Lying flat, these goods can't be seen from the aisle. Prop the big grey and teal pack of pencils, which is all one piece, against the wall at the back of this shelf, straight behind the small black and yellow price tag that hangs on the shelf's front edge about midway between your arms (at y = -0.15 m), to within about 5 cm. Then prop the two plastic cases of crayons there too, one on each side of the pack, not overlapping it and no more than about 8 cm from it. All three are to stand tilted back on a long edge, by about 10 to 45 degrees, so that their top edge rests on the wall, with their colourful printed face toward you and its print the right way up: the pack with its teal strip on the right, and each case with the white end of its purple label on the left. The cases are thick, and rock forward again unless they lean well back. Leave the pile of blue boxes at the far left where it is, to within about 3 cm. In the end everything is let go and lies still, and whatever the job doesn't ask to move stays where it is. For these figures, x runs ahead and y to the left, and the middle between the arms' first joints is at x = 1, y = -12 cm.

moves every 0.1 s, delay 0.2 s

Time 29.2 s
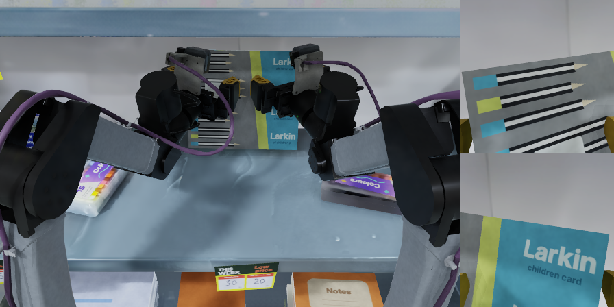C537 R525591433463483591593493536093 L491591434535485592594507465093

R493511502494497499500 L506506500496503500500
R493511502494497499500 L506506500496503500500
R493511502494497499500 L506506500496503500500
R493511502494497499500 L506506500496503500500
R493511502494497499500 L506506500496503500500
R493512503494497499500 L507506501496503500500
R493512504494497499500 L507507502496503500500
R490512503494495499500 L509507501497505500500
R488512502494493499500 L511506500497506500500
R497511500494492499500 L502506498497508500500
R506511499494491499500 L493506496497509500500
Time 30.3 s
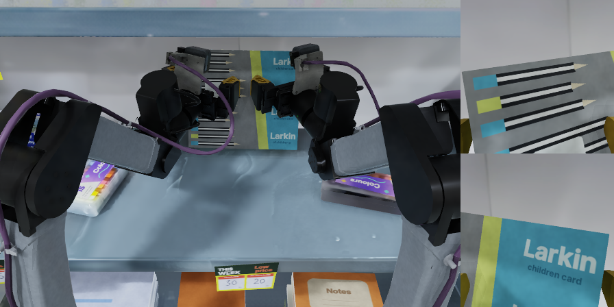C537 R525591433463483591593493537093 L491591435535485592594507465093

R530511502494495500500 L470507497497505500500
R553511505494502500500 L447508499496498500500
R574512496492508500500 L426511490492493500500
R590512486492513499500 L409512482487488500500
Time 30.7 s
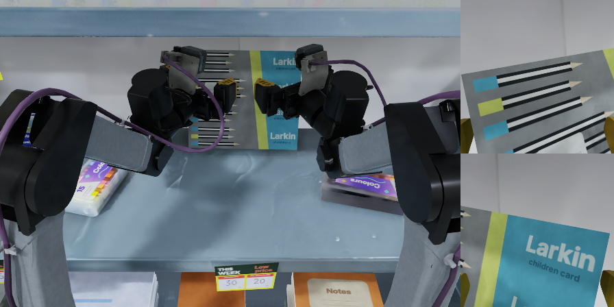C537 R526591432452484586588491547093 L490592434545485588589509456093

R585511465487516493500 L414517475476483503500
R569503447485515486500 L431527472464480506500
R550505447481509477500 L445544471454478509500
R542518455476504471500 L447560471447477512500
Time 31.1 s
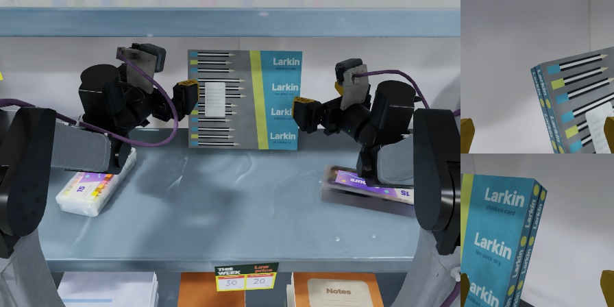C537 R544597425451496587587492548093 L472588428546490588588510455093

R539539468468501468500 L442567472444475514500
R539547472464499467500 L437569467443474517500
R535547469463496465500 L434568460442475519500
R534548466463494463500 L433566453442477521500
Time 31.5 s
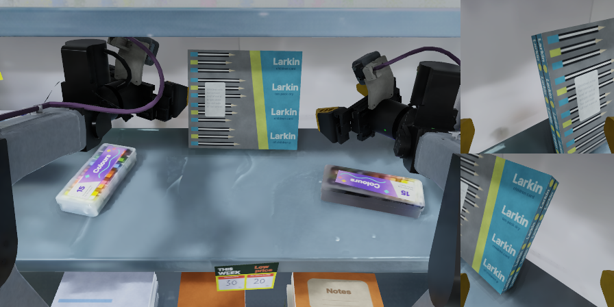C537 R550595411446520582579478557093 L468592421543525587589502455093

R534552462461492462500 L433566449442479522500
R535554456460492461500 L434571445440481524500
R537552452460492459500 L437570440440484524500
R538548449461490457500 L438562436442486524500
